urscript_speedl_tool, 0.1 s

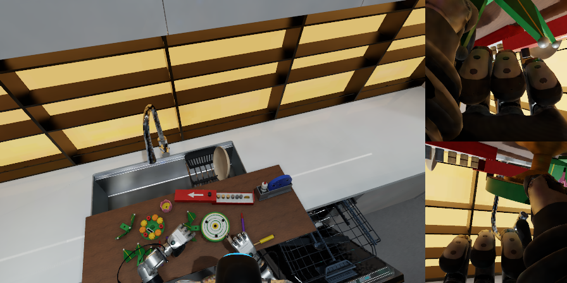R 68 954 257, -59 57 57, 43 82 -39, 40, tips 10 -80 146, 8 -132 145, 12 -90 92, 28 -90 92, 44 -95 87. L -107 978 272, 25 89 37, 71 -43 56, 4, tips -4 105 129, -7 119 130, 0 97 84, 14 99 85, 28 102 82. Camera 1038, -1 78 63, 100 1 0

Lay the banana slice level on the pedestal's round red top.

speedl(in_tool([0.007, -0.047, -0.033, -0.01, -0.03, 0.01]), a=5) # right
rq_move(129) # right
set_thumb([0.000, 0.000, 0.000]) # right
set_index([0.000, 0.000, 0.000]) # right
set_middle([0.000, 0.000, 0.000]) # right
set_ring([0.000, 0.000, 0.000]) # right
set_little([0.000, 0.000, 0.000]) # right
speedl(in_tool([0.012, 0.012, -0.043, 0.00, 0.00, 0.00]), a=5) # left
rq_move(255) # left
set_thumb([0.000, 0.000, 0.000]) # left
set_index([0.000, 0.000, 0.000]) # left
set_middle([0.000, 0.000, 0.000]) # left
set_ring([0.000, 0.000, 0.000]) # left
set_little([0.000, 0.000, 0.000]) # left
